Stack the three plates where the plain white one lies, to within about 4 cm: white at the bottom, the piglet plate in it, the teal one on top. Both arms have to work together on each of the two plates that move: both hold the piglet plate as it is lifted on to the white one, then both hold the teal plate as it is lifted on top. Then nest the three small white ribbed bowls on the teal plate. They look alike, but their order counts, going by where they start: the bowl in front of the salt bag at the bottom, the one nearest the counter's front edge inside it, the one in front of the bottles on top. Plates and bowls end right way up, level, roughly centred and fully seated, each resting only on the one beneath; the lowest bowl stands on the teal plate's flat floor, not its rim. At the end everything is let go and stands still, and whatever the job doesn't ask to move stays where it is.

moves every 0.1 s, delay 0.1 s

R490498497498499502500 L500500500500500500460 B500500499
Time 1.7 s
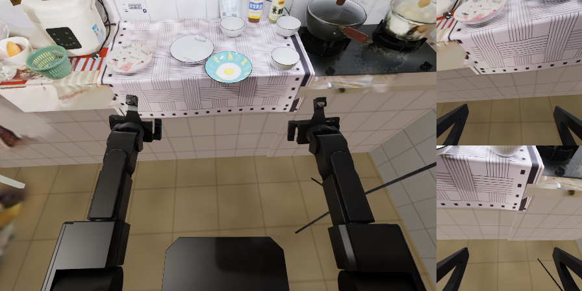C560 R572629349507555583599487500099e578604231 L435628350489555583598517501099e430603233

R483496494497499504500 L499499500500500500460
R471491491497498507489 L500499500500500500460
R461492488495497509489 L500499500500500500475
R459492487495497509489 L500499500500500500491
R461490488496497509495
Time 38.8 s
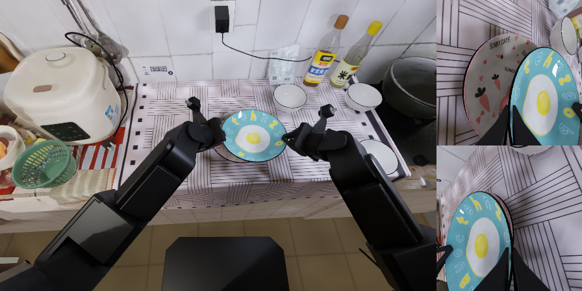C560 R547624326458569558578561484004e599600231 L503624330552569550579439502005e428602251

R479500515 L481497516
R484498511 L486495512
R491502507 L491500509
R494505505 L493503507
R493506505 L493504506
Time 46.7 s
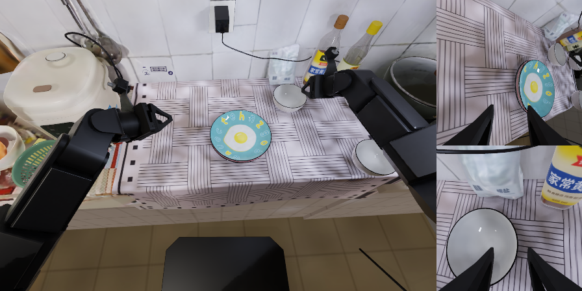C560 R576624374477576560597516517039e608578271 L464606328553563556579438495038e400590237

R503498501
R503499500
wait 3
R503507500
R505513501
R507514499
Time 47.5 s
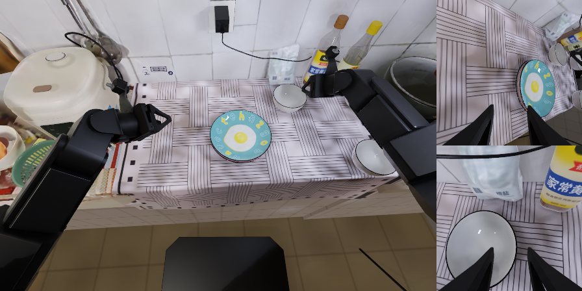C560 R576624375477576561597516518039e608577271 L464606328553563556579439495038e399590237

R504511502
R499508506
R496509507
R492508506
R493508504
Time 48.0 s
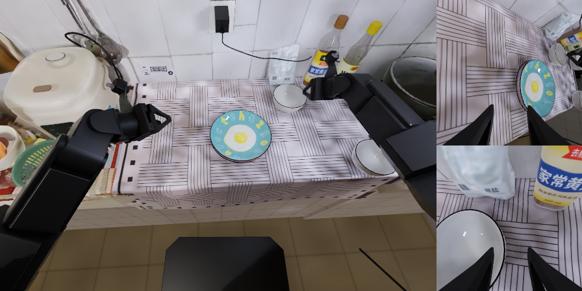C560 R579628377478576561598515517039e607577273 L464606328553563556579439495038e399590237

R495508504
R495507505
R494506504
R494504502
R496502500
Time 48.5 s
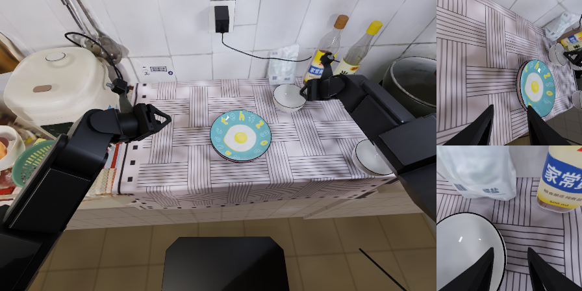C560 R578631379478576561598515516039e605577275 L464606328553563556579439495038e399590237

R496501500
R496501500
R496501500
R497500500
hold
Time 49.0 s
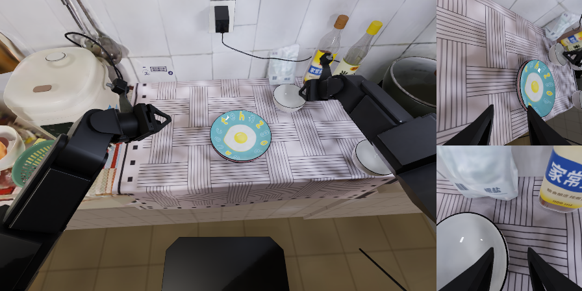C560 R577631379478576561597515517039e605577275 L464606328553563556579439495038e399590237

hold
hold
R498500500500500500487
R497500500501500500487
R497500500501500500467
R497500499500500500475
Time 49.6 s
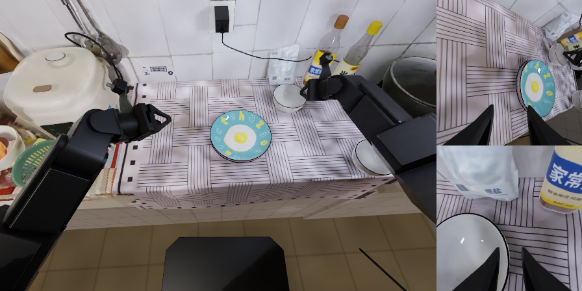C560 R577631379478576561597515517018e604577275 L464606328553563556579439495038e399590237

R497501498500500500489
R497500498
R497500498
R497499499
R497493498
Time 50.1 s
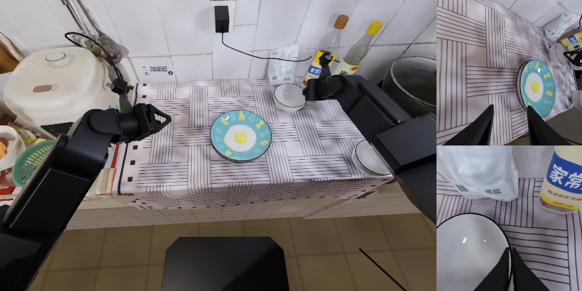C560 R576631379478576561598515516004e604577275 L464606328553563556579439495038e399590237

R497488498
R493479495
R492474492
R485473487
R487473484
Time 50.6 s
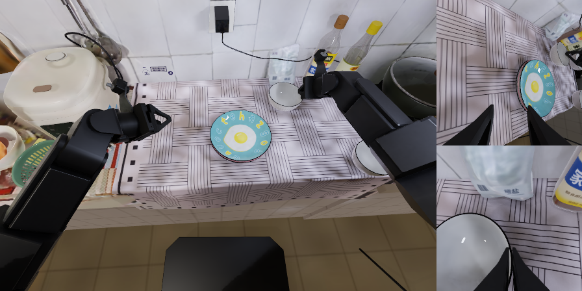C560 R569626375477577559597515517004e604579273 L464606328553563556579439495038e399590237

R486474483
R484475483
R483477482
R482480481
R479483480
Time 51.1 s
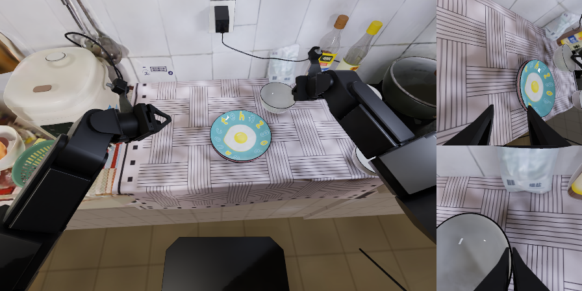C560 R560618366478577560598515516004e605583268 L464606328553563556579439495038e399590237

R477485480
R473488479
R468491478
R467493476500498502497
R469494477
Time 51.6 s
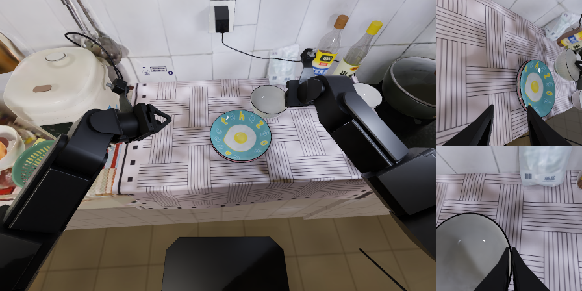C560 R550613356479576561598514515004e602587264 L464606328553563556579439495038e399590237

R470494478e485514491
R469495477e483515491
R468498476
R470499477
R482499486
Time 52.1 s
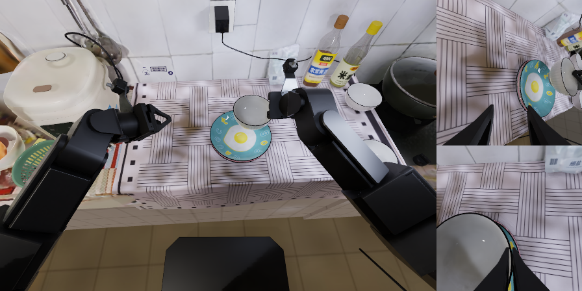C560 R536612345479576561598515515004e596593260 L464606328553563556579439495038e399590237

R485507489
R491513492
R489518489
R493514492
R499512497
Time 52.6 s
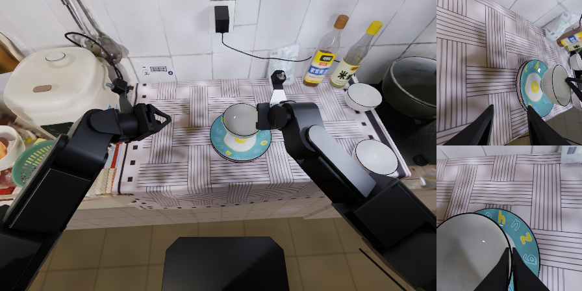C560 R529616340477575561597516517004e592597257 L464606328553563556579439495038e399590237

R502513500
R501516499
R500516497
R500513498
R500512498
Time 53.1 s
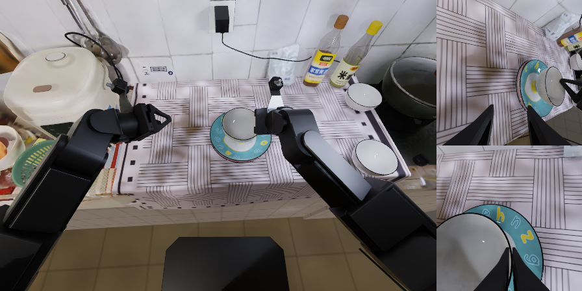C560 R529620340477575562597515517004e591598255 L464606328553563556579439495038e399590237

R500513498
R499512498
R499509498
R499506498
R500505499
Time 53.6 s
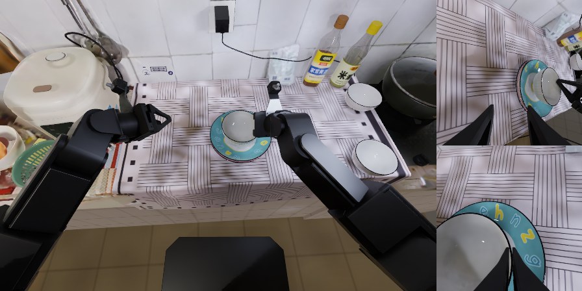C560 R529622340478575562597515517004e591598255 L464606328553563556579439495038e399590237

R500504499
R500504499
R500502499
hold
hold
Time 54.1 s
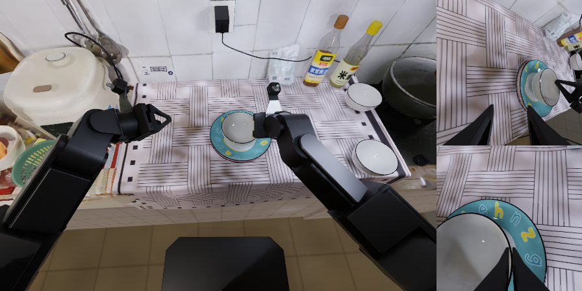C560 R529624339478576561597515516004e591598254 L464606328553563556579439495038e399590237

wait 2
R503504501500500499497
R505509502499500498497
R505508501
R504504500
R503501501
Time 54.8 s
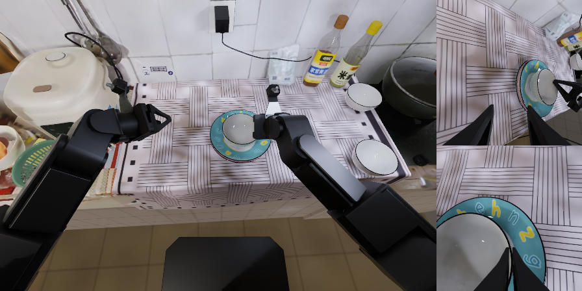C560 R530626339478577561598515516004e591598254 L464606328553563556579439495038e399590237

R503501501
R503501500500500499514
R503501501500500499511
R503501500500500499509
R502501500
hold
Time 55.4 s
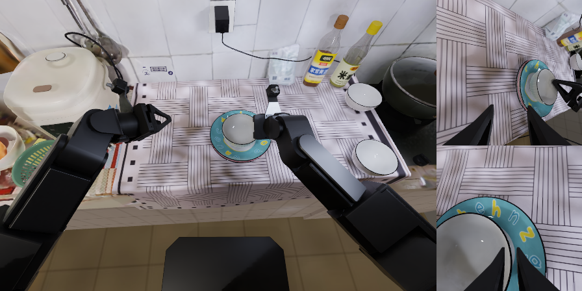C560 R529626339478577561598515517014e591598254 L464606328553563556579439495038e399590237

hold
R502495501500500500513
R503490501500500500513
R508480500501500500517
R513469501503500500511
R525468501504500500510
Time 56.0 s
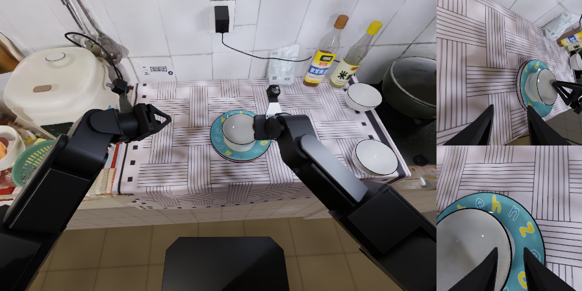C560 R530624338478578558597515517032e592598254 L464606328553563556579439495038e399590237

R533472500504500501505
R541480498503501501500
R542488494
R540496489
R540496489
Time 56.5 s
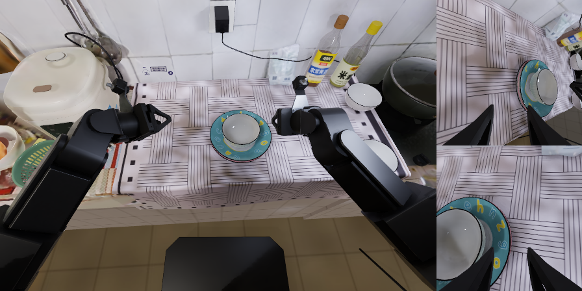C560 R545617336477577560597515518039e605592249 L464606328553563556579439495038e399590237

R540493491e523490475
R540493491e522489475
R539495490
R541495491
R542493492
